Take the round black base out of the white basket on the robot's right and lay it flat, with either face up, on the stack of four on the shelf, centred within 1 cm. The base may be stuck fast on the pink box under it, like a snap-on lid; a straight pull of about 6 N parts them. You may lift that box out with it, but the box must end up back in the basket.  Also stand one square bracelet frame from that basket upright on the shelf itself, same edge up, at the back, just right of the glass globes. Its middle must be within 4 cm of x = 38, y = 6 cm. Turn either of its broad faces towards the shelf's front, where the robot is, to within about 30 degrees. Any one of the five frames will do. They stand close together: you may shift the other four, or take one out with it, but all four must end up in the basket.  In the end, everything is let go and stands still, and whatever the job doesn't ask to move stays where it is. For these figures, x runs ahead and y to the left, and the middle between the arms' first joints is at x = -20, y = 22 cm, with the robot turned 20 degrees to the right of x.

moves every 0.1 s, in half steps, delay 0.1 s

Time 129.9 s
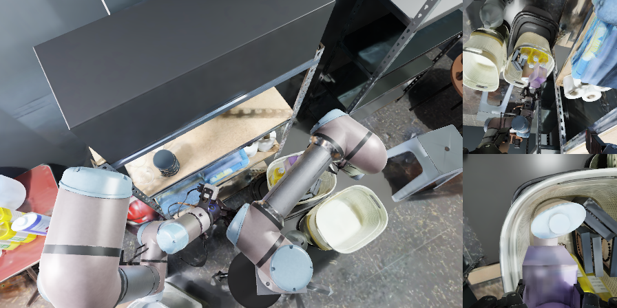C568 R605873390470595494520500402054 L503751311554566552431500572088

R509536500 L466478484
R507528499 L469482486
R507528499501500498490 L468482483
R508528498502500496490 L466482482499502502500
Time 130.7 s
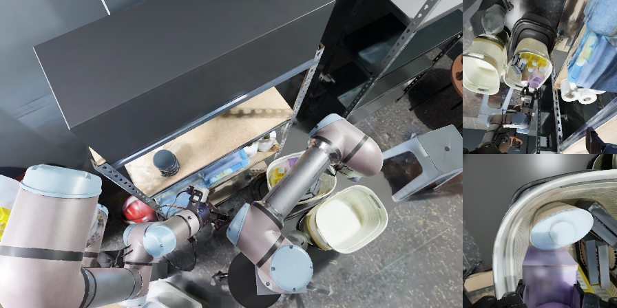C568 R606880390471596494520500402054 L495747307554567551431500573088

R499540497507500488490 L475484487
R496544498507500488490 L475486487
R495544497507500488490 L477486488
R496536495506500489490 L481490490
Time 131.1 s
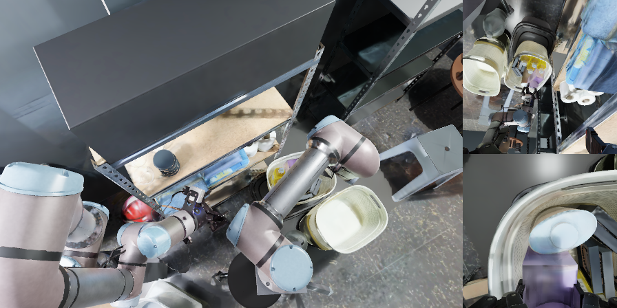C568 R606885390476597496520501402054 L492745306553568550432500573088

R496534495505500491490 L482490491
R496532495506500494490 L484490492
R496530495 L484490492
R497530496 L486490492
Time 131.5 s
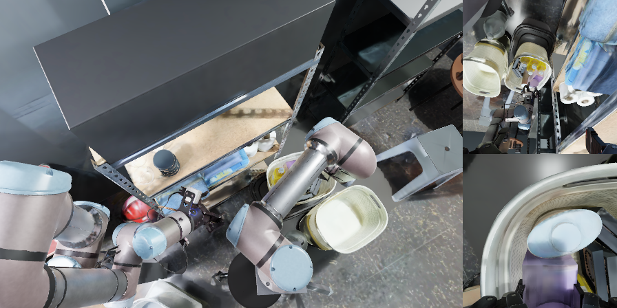C568 R606889390479598498520503402054 L489743305553569550432500573088

R498526499504500497490 L486492492499500502500
R498524499 L488492493
R498522499 L488492493
R498520499502500496490 L489494494
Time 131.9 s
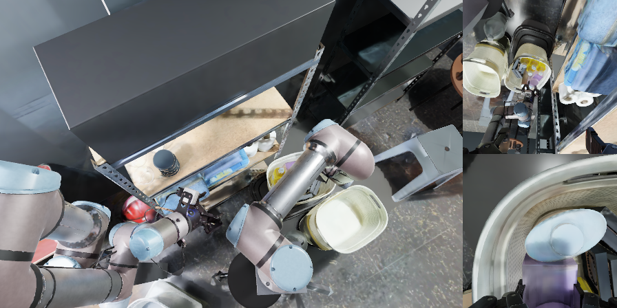C568 R605892389480598500520504402054 L488742304553569549432500573088

R498520499 L489494494
R498518499 L491494495
R499516497502500496490 L491496495
R501514498 L495496497
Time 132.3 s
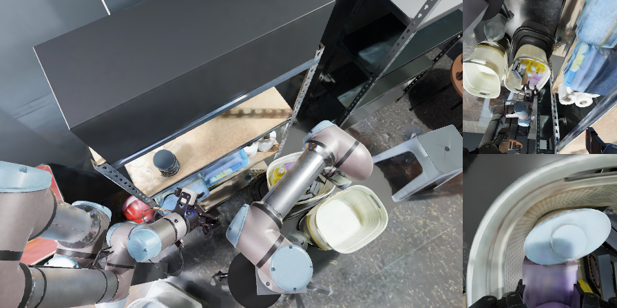C568 R605894389481598501520504402054 L486742303553569549432500573088

R501512498 L496498498
R501512498
R500510500
R500510500
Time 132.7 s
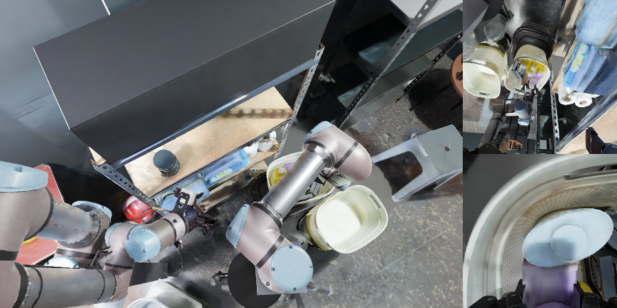C568 R605896389482598501520505402054 L486741303553569549432500573088

R500510500
R501510498
R501510498
R501510498
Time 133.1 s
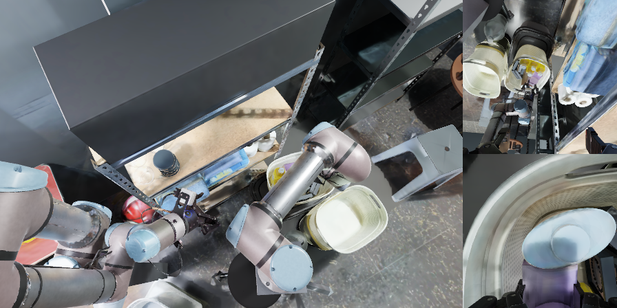C568 R605897389482598501520505402054 L486741303553569549432500573088

R501510498
R503510499
R501508498
R501506498
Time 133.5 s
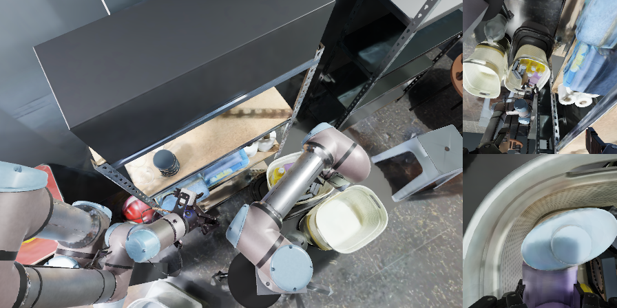C568 R605898389482598501520505402054 L486741303553569549432500573088

R501506498
R501506498
R501504498
R501504498
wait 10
R499502497500500500514
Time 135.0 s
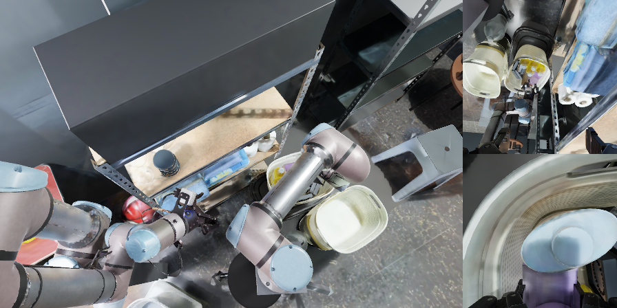C568 R605898390482598501520505402054 L486741303553569549432500573088

R499502497500500500512
R499502497499500502512
R499504497499500502512
R499504497499500502512
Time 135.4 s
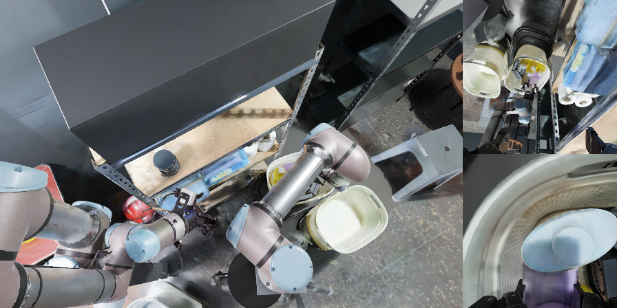C568 R605898389482598501520505402067 L486741303553569549432500573088

hold
hold
hold
hold
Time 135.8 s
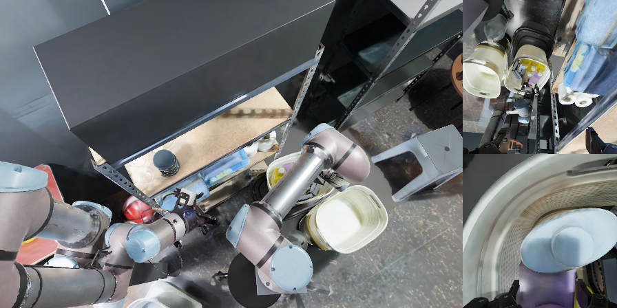C568 R605899389482598501520505402066 L486741303553569549432500573088

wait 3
R503486499
R505476498
R507464499
R512452504
R510460503
R510458503
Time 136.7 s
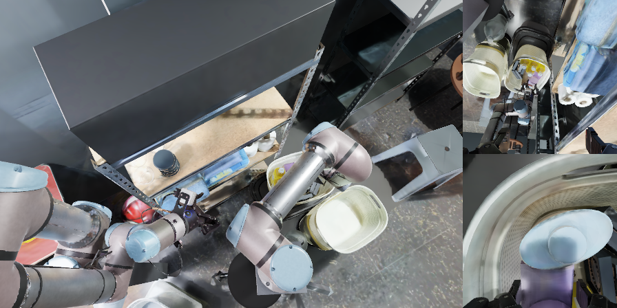C568 R605896389481598501520505402066 L486741303553569549432500573088

R510456503
R511452501
R510460503
R508464502
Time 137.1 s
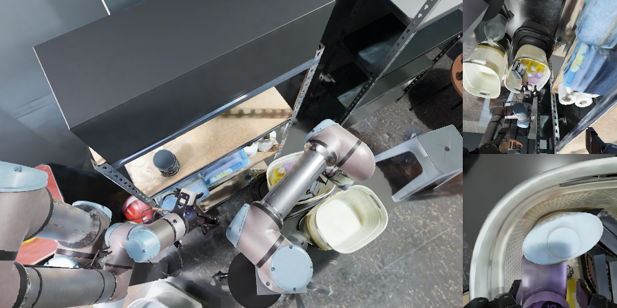C568 R606891389481598501520505402066 L486741303553569549432500573088

R508468502
R507474490497498501486
R509480478493494501486
R511486467488492501486
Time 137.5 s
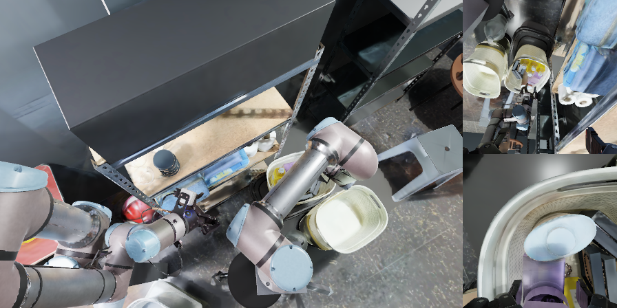C568 R607887388481598501521504402066 L486741303553569549432500573088

R511488458486490501490
R510490456485488503494
R511490454483488502500
R508492464487490502500
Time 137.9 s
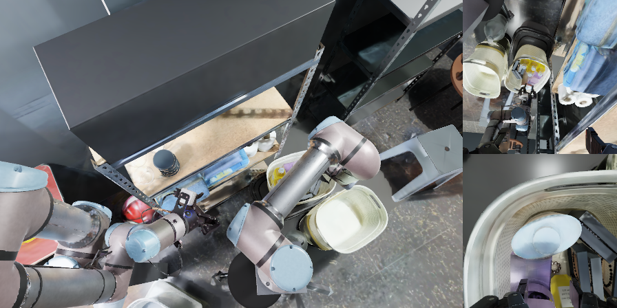C568 R608886384481598494524499403052 L486741303553569549432500573088

R508492464487490502487
R509492462487490502487
R511492458486490501487
R510492456485490503490
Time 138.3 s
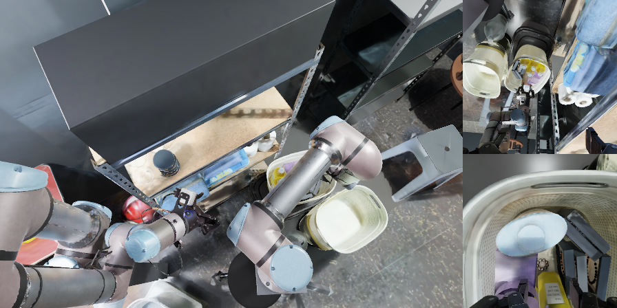C568 R609886378480597487529493405045 L486741303553569549432500573088

R511492454483488502494
R509492453483488502500
R508492464487490502500
R509502466490492502495
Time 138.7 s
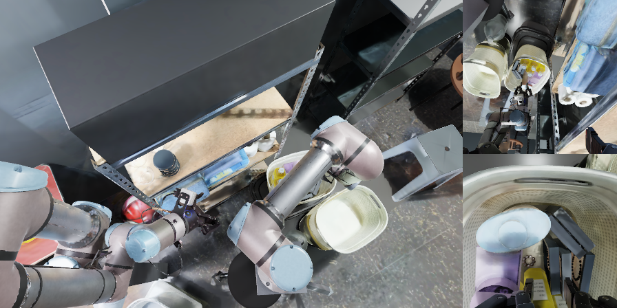C568 R610885372479596479534487407039 L486741303553569549432500573088

R510510469493494501495
R510520469493496501495
R509528466493496501490
R508532464493496501500
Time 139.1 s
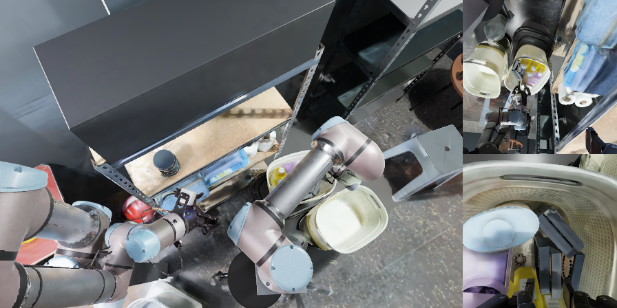C568 R611886369479595476536485408035 L486741303553569549432500573088

R508532464495496502500
R509532466495496502500
R506526472495496502504
R506526476497498501505
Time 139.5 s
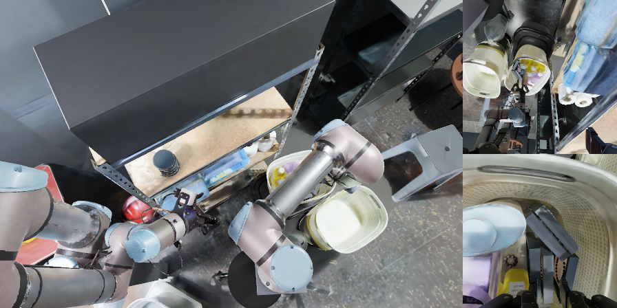C568 R612890365479594474537483409029 L486741303553569549432500573088

R506526480497498501505
R505526482498498499505
R506526485
R505524487
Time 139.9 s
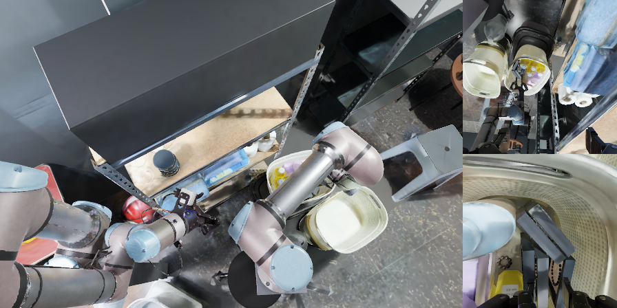C568 R612893362479594472538482409034 L486741303553569549432500573088

R504524488
R504522488
R503520490
R503518490
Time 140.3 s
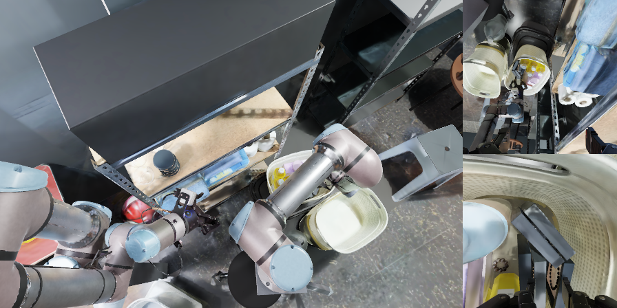C568 R613896360480594472539481410034 L486741303553569549432500573088

R502516492
R504514493
R503512495
R503510495
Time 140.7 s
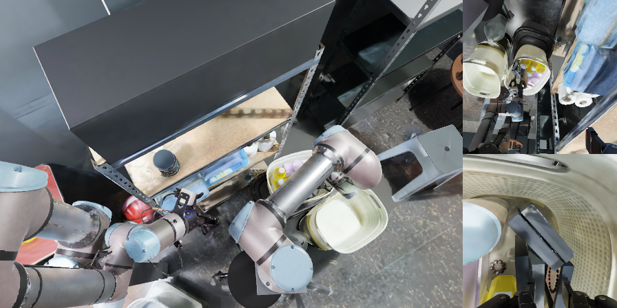C568 R613898359480594472539481410034 L486741303553569549432500573088

R503510495
R503508495
R502508496
R502508496
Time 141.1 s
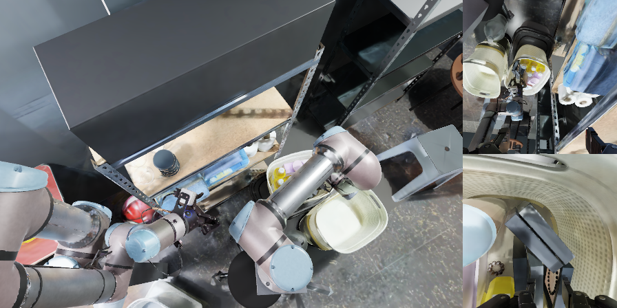C568 R613899359480594472539481410034 L486741303553569549432500573088

R502508496
R502508496
R502508496
R502508496
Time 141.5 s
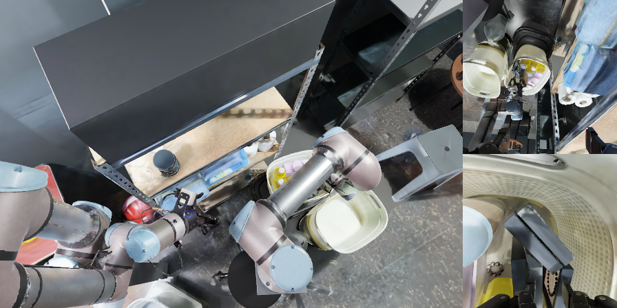C568 R613900358480594472539481410034 L486741303553569549432500573088

R502506496
R502506496
R502506496
R501506498
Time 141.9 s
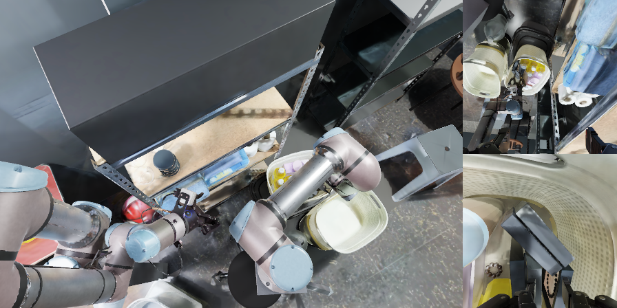C568 R613901358480594472539481410034 L486741303553569549432500573088

R501504498
hold
hold
hold
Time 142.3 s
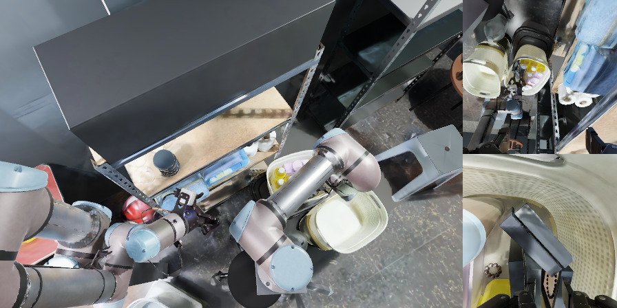C568 R614902358480594472539481410034 L486741303553569549432500573088

hold
R508506502
R512510504500502500500
R515514506
R518516505
R518516505
R513512505
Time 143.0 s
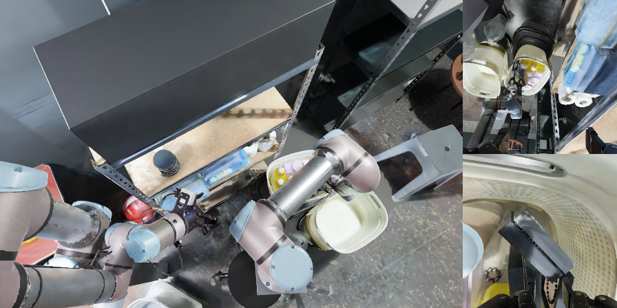C568 R615903358480594472538481409034 L486741303553569549432500573088

R508514502
R504514502
R502512501
R500512500
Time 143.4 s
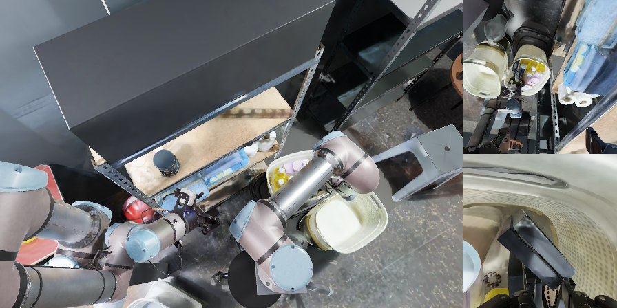C568 R617905359480594472538481409034 L486741303553569549432500573088

R500512500
R500510500
R500508500
R500506500
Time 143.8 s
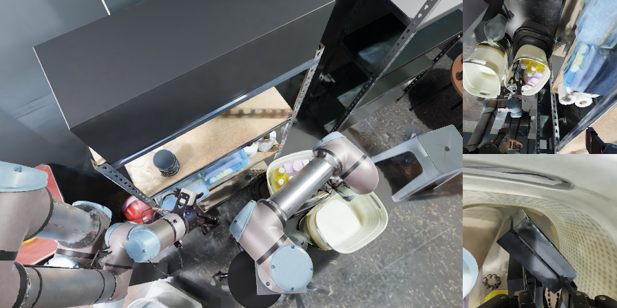C568 R617906359480594472538481409034 L486741303553569549432500573088

hold
R499502502
R498502504
R496502507
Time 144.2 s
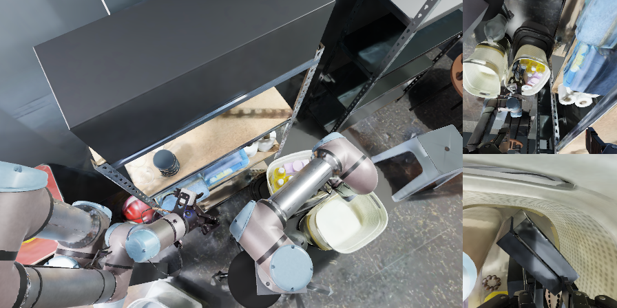C568 R617907359479594472538481409034 L486741303553569549432500573088

R496502507
R495502509
R495502509
R495500509
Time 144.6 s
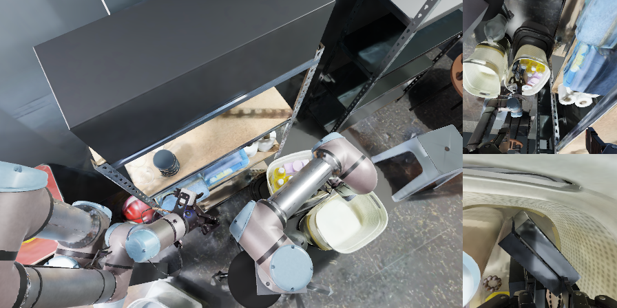C568 R617907359479594472538481409034 L486741303553569549432500573088

R495500509
R495500509
R494500508
R494502508
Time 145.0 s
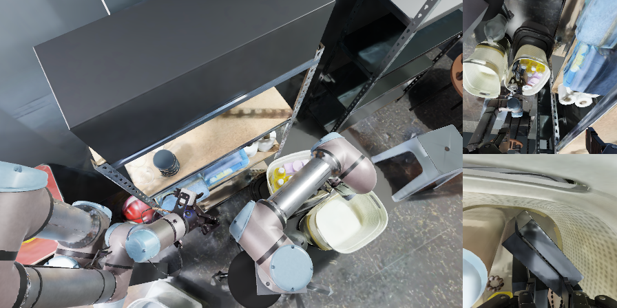C568 R616907360479594472538481409034 L486741303553569549432500573088

R492502507
R492502507
R492502507
R493500505
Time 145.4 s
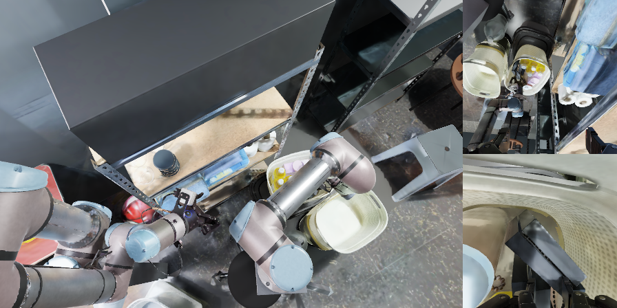C568 R616908361480594472538481409034 L486741303553569549432500573088

R495500504
R495500504
R496500503
hold
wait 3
